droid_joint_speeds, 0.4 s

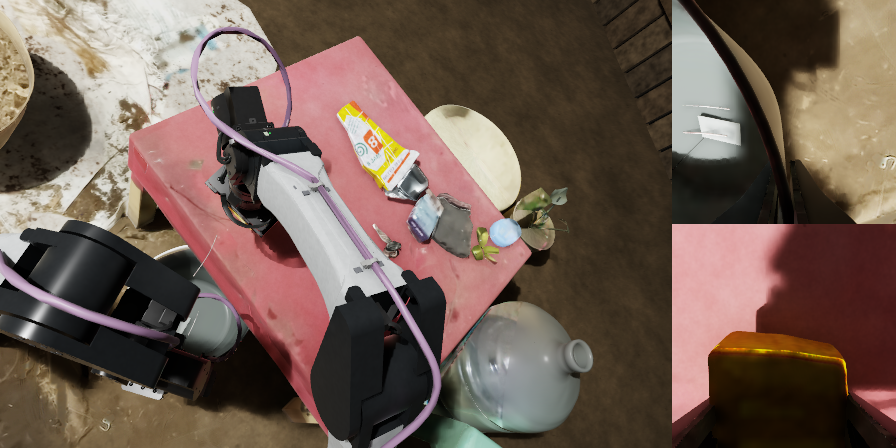R joints 52 131 106 -56 15 58, 330 35 49, 29 -6 -95, -14 -99 1, 60. L joints -77 143 49 23 -8 -2, 99 -23 -180, 21 -27 -94, -95 -30 -12, 5. Camera 1 3 698, 52 -13 -85, 47 -78 41

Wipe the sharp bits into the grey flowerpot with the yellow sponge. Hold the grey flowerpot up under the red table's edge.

[0.03, 0.01, -0.22, 0.23, 0.00, 0.03, 0.45, 0.00, 0.00, 0.00, 0.00, 0.00, 0.00, 1.00]
